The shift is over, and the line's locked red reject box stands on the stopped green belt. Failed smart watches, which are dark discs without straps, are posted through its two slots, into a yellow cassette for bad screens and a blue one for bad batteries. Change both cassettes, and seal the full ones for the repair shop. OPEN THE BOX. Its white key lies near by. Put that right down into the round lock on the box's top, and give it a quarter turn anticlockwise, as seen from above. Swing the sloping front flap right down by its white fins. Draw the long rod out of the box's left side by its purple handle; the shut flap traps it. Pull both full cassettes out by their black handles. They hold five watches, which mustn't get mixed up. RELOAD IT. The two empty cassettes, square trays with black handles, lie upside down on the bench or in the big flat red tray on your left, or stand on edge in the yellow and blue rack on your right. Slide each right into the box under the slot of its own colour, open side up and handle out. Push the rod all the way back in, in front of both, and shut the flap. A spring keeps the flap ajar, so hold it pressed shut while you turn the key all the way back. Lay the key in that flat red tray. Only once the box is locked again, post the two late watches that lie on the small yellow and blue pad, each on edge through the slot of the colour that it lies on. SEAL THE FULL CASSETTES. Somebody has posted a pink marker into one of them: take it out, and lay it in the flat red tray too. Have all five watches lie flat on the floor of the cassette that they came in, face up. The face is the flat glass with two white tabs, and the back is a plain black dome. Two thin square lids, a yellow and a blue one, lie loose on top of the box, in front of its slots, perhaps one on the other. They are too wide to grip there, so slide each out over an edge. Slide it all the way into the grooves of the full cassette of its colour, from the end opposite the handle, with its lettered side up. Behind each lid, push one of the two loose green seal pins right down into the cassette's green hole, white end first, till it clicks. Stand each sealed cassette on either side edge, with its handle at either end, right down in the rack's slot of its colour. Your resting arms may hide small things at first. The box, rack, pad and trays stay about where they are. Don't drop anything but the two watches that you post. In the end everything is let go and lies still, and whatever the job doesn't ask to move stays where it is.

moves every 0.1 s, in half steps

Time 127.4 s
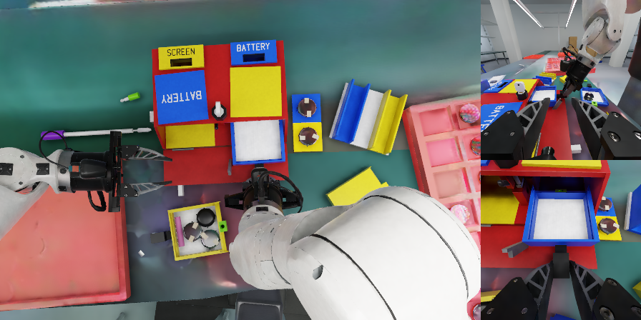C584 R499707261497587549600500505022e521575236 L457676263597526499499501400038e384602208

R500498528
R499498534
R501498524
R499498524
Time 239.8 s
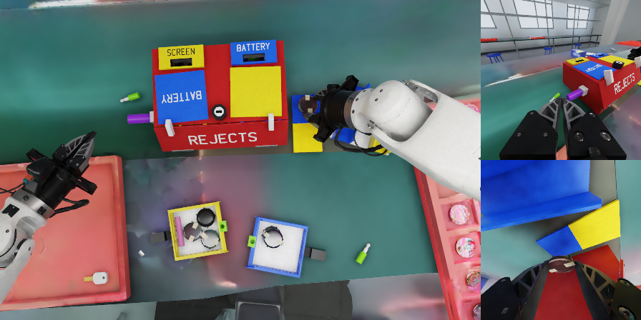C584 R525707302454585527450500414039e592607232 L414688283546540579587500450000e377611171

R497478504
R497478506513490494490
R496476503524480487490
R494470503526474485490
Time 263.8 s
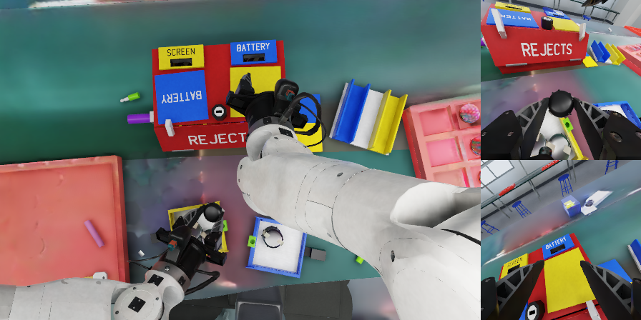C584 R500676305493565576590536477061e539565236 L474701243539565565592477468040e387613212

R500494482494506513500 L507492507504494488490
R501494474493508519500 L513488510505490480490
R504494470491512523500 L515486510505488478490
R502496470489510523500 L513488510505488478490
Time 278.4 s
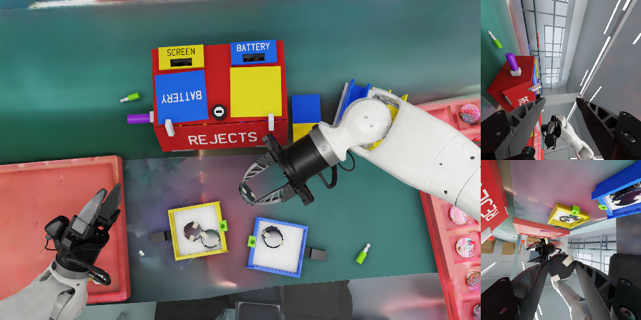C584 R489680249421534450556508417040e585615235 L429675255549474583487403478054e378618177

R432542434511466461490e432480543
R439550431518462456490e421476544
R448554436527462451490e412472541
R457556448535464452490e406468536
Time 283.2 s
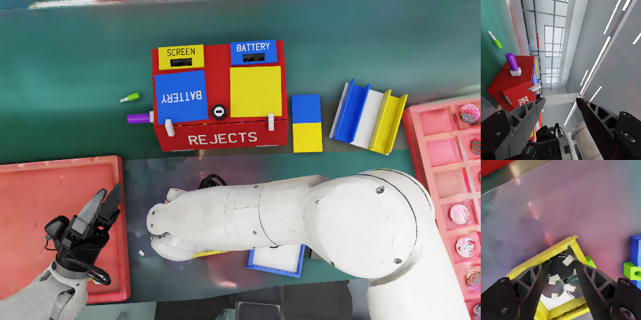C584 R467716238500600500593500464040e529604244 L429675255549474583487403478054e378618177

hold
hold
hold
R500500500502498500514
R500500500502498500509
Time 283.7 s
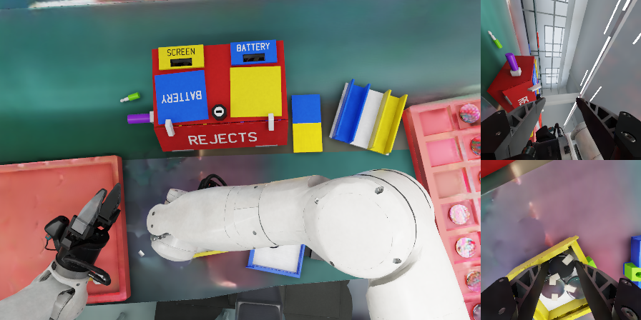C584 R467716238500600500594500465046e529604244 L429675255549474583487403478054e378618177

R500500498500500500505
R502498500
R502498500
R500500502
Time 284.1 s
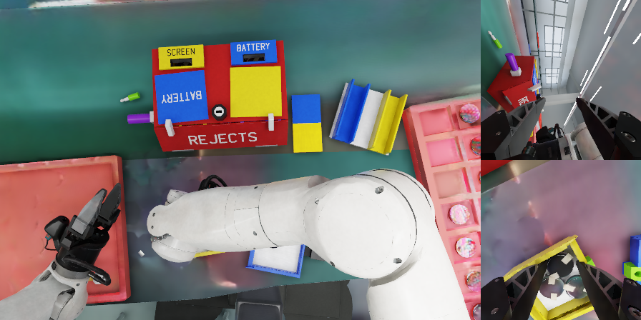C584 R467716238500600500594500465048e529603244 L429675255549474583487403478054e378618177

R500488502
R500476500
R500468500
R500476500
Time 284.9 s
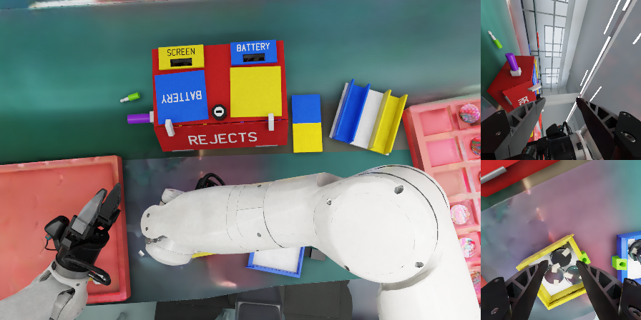C584 R467708238500600501594501465048e531598245 L429675255549474583487403478054e378618177

hold
hold
R512500500e508494501
R544500500502496498500e526480503
R585500501504492497500e548464506
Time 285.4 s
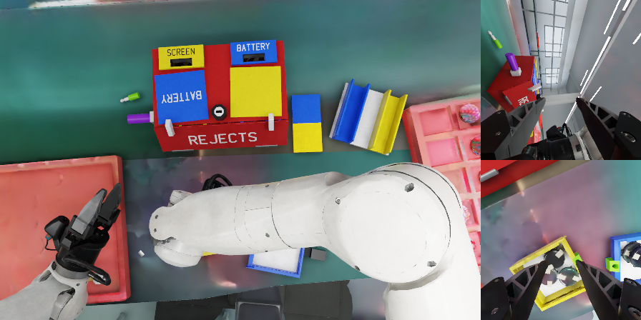C584 R472708238500600501594501467048e535595245 L429675255549474583487403478054e378618177

R616498491504490497500e564450505
R632492475503490496500e575442500
R631486457498492498500e576440492
R614480447496496499500e570444487
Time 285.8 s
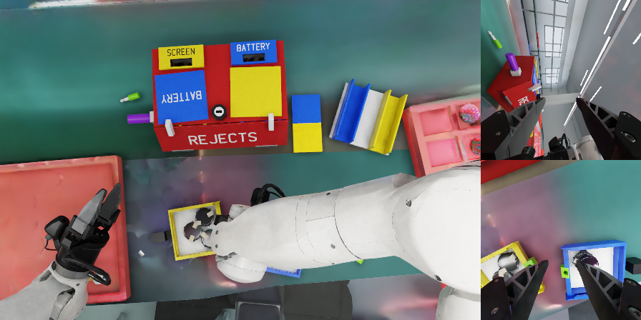C584 R497707232501600502596500472048e548585245 L429675255549474583487403478054e378618177

R588480449496498501500e556456485
R553486465e536472489
R524494485e515488494
R504498497
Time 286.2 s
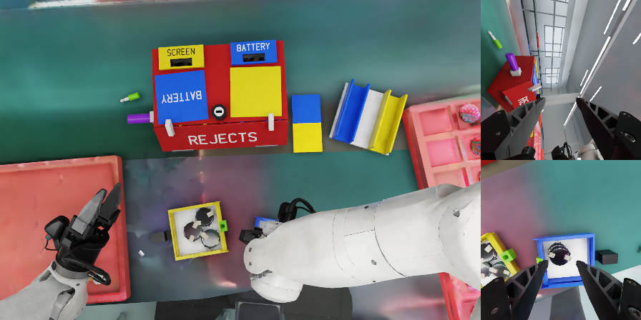C584 R506704226500600500596500472048e555580243 L429675255549474583487403478054e378618177

hold
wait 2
R500512502
R498524502500498502500
R500524500
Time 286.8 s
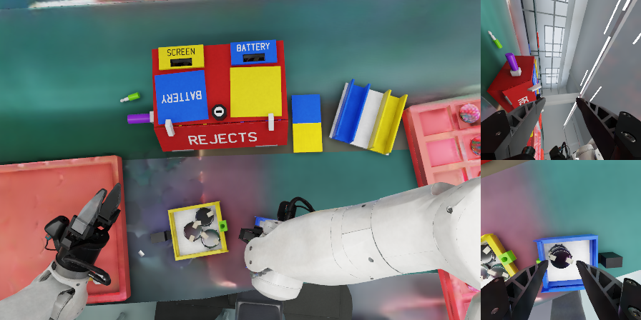C584 R506707227499600501596501473048e554582244 L429675255549474583487403478054e378618177

R500524498e473504502
R500526500e467504504
R504522503
R502522500
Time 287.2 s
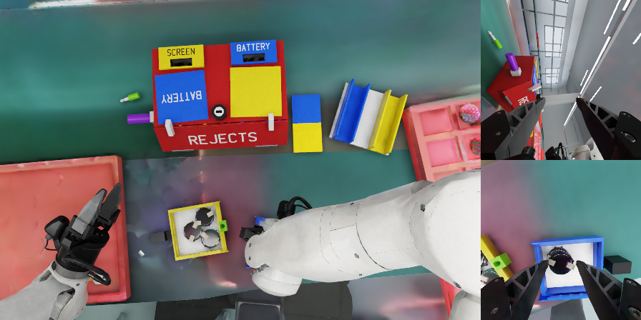C584 R506711227499600501596501473048e550583244 L429675255549474583487403478054e378618177

R500524498
R500516498
R500506500500500500482e484496500
R500502500500500500482e484492498
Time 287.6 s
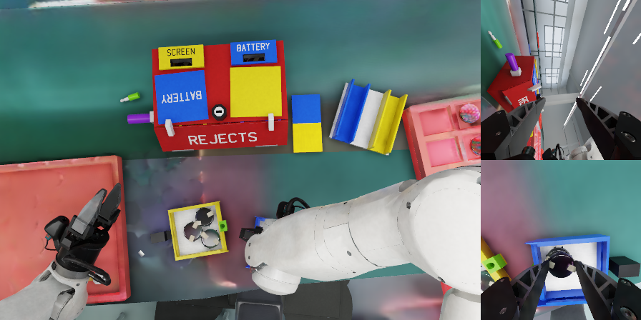C584 R506714226499600500596501473040e548585245 L429675255549474583487403478054e378618177

R502500502502500500489
R502500502500500500491
R502500500500500500491
R500500500500500500491
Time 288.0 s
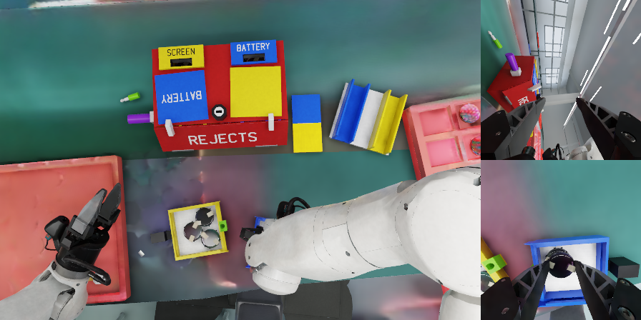C584 R506714226499600501596501473039e548584245 L429675255549474583487403478054e378618177

R500500500
hold
R500488500
R500476500
R500482500
R500482500
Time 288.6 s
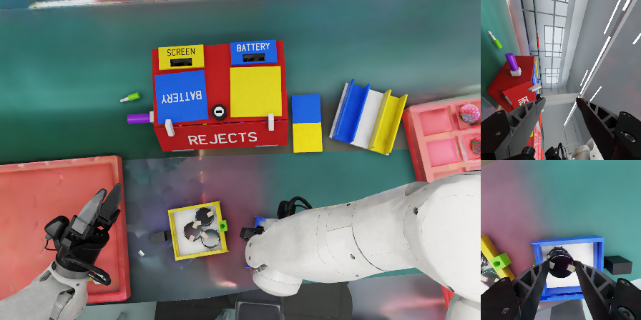C584 R506710227499600501596501473039e549581244 L429675255549474583487403478054e378618177

R500474498
R498468500
R498474500e499474490
R498478500e499478492
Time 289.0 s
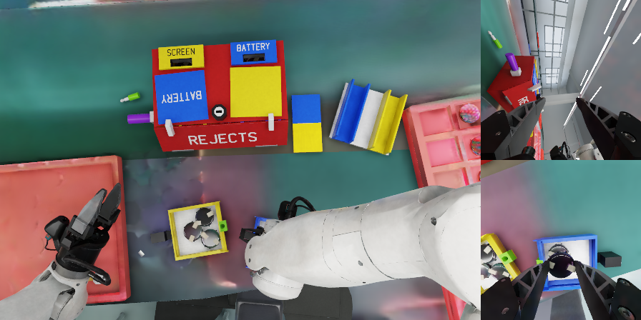C584 R506705227499600501596501473039e550577243 L429675255549474583487403478054e378618177

R500488500
R500496498
hold
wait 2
R513516478500496498490e501518506
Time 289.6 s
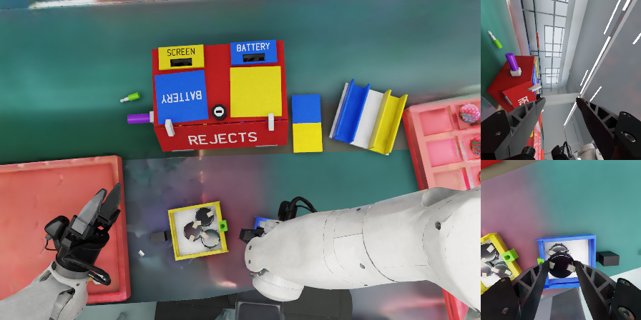C584 R506705227499600501596501474039e550577242 L429675255549474583487403478054e378618177

R535542436500486498490e508552517
R540546415496482499490e509562519
R524526443494492499490e505536511
R506506485
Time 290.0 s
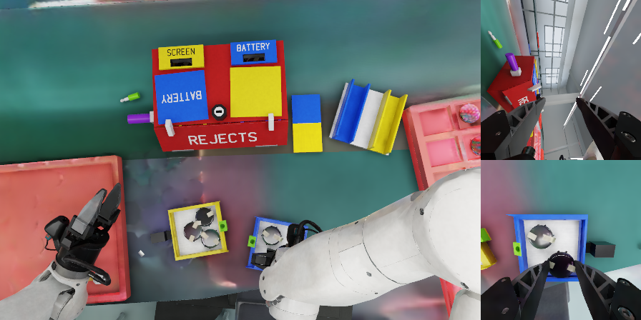C584 R512711216500600500598500482039e551584245 L429675255549474583487403478054e378618177

R500502500
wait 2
R500506500
R500508500
R500510500e470494498
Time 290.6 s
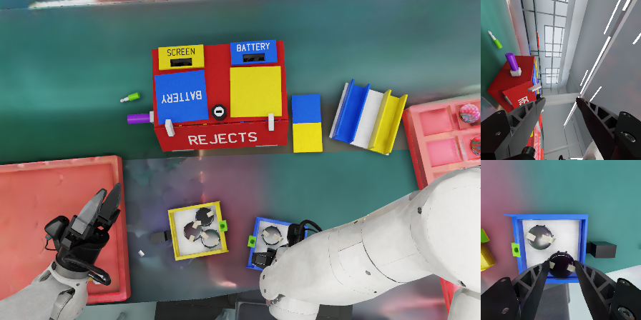C584 R512712215499600500598501481039e550584245 L429675255549474583487403478054e378618177

R498512500e464490497
R501510504
R502508502
R500510500
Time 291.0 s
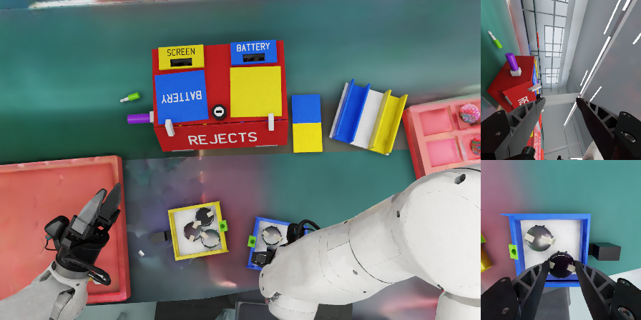C584 R512714216500600500598501481039e546584245 L429675255549474583487403478054e378618177

R500512500e476498499
R500512502e472496498
R501510504
R500508502
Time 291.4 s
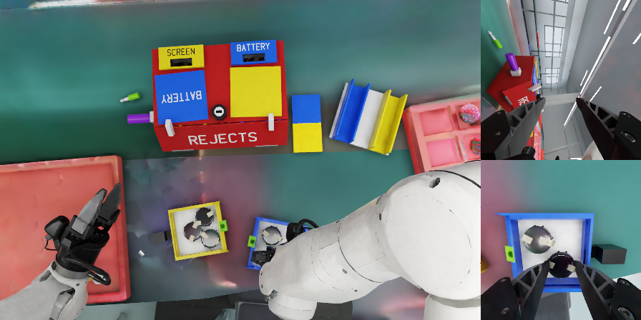C584 R512716216499600501598501481039e543584245 L429675255549474583487403478054e378618177

R500506500
R500504500
Re490498499
Re490496499
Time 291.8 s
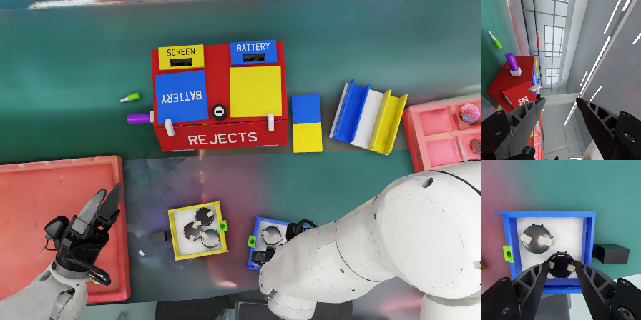C584 R512716216499600500598501481039e542585245 L429675255549474583487403478054e378618177

hold
hold
hold
L505500507497498506511
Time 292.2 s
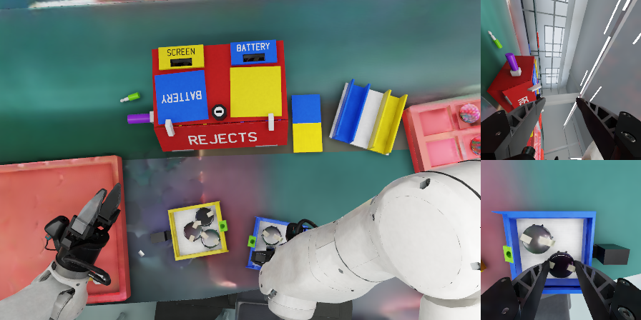C584 R512716216499600500598501481039e541584245 L429675255549475583488403478057e378617178

L508500513494494513511
L517496521489492523506
L523494525484490528500
L526490530484490530500
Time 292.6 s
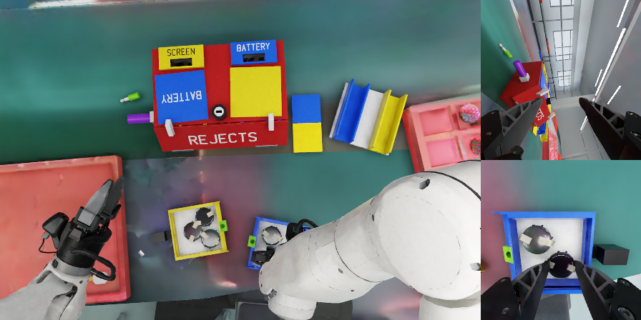C584 R512716216500600500598501481039e541584245 L432676259547492588507401487065e377609178

L530490530486492530500
L530492532488494531500
L530492530488494533500
L530492532486496532500
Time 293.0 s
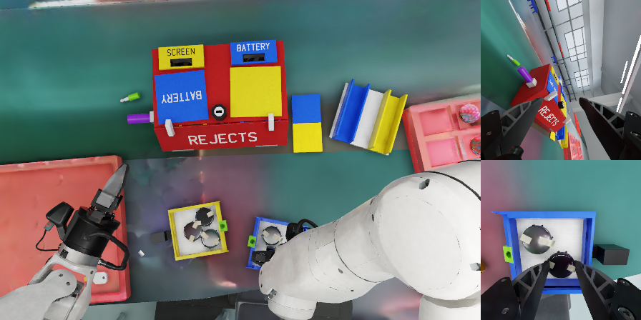C584 R512716216499600500598501481039e541584244 L437676266541513590532405499065e377601179

L532492533486498532500
L532492535488500533500
L532492535488500533500
L530492534488502533500
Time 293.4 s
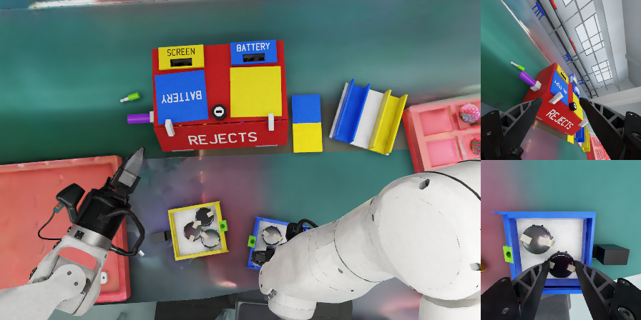C584 R512716216499600500598501481039e541584244 L442677273534533588555417510065e377600180

L534492535488502533500
L533494537488504533500
L533492537488506531500
L529494536488506531500
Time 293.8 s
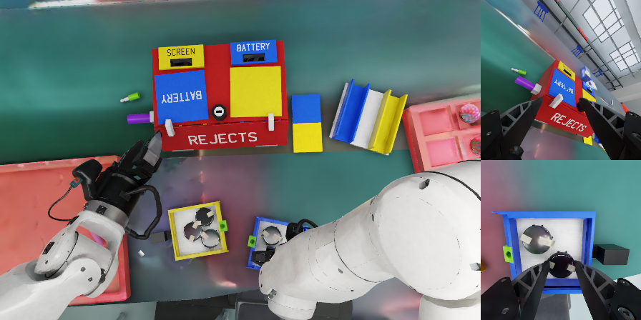C584 R512716216499600500598501481039e541584244 L448677280526551582575435516065e377609182

L531496537486506530500
L531496539486508530500
L527496540486508530500e530576561
L525498540484510530500e536562574
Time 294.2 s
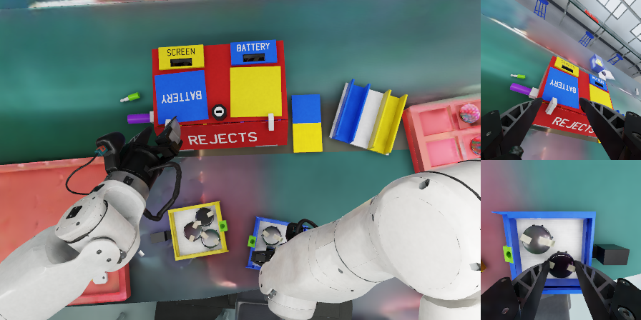C584 R512716216499600500598501481039e541584244 L454678286518566573588457517065e383626191

L527500538482510530500
L525502538480510528500
L525504536478510527500
L521504535478510527500
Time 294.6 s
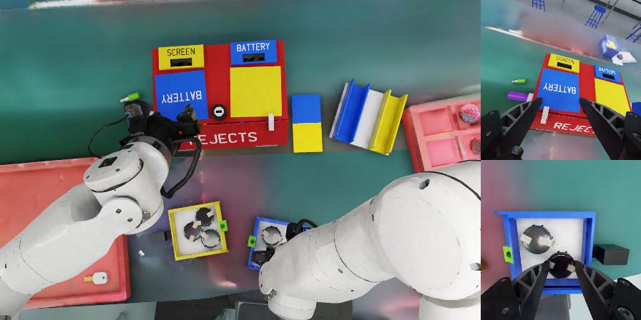C584 R512716216499600500598501481039e541584244 L459679293508579561597479515065e393635207

L524506533476512527500
L520508533476512525500
L520510533477510523500e552466582
L509506519486504514500e525458556
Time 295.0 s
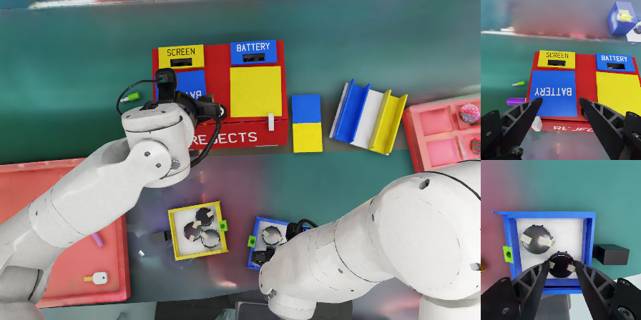C584 R512716216499600500598501481039e541584244 L463681298498589547600497509065e404634223

L503502521488504515500
L508510515482506516500
L514510518484506514500e534464545
L504506513491504509500e514456532
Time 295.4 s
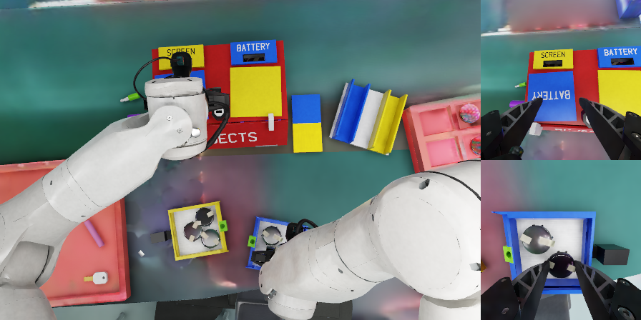C584 R512716216499600500598501481039e541584244 L465683301491593537600508504065e410629231

L499504508
L502510502
L502516500
L502518500e497470510
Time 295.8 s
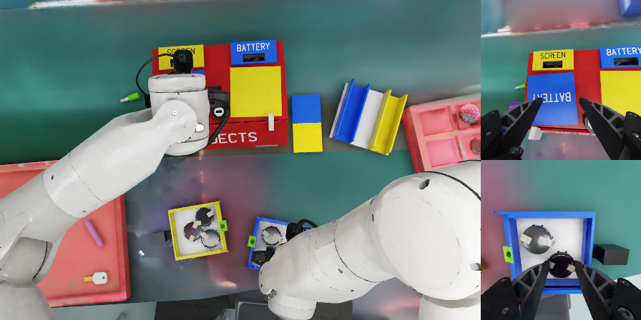C584 R512716216499600500598501481039e541584244 L465685302491593536600508504065e410626232

L502514500e496460514
L496502503
L498500502
hold
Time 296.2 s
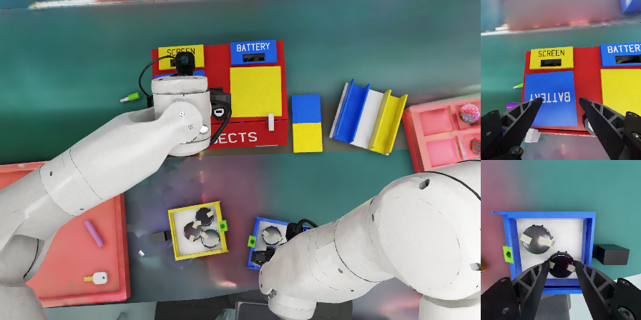C584 R512716216499600500598501481039e541584244 L465686302491593536600509504065e409622233

hold
hold
R500500500500500500514 L498510498498500502500
R500500500500500500509 L497522496
R500490500500500500506 L501524496
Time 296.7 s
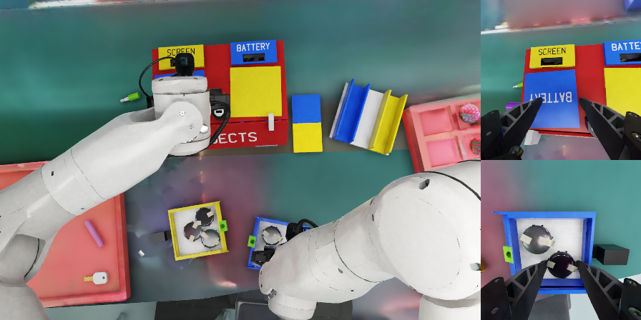C584 R512716216499600500598501481048e541584244 L464689302490593536599509504065e409622233

R500478500 L502522498e501482506
R500476498 L490512501e493470505
R500480498 L475500503
R500482498 L469498502
